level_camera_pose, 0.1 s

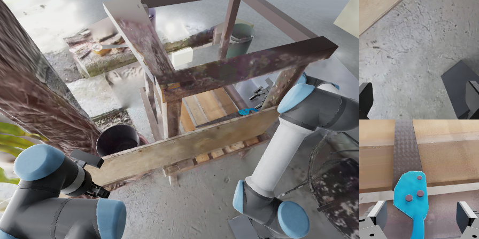R 485 859 724, -66 73 -15, -22 -1 98, 66. L -287 632 135, 0 100 1, 95 0 -32, 85. Camera 941, 1 82 57, 100 -1 0
R621715431434573485478499598066 L428658284500600501595500468085

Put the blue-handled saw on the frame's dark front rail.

R621716431433573485478500598066
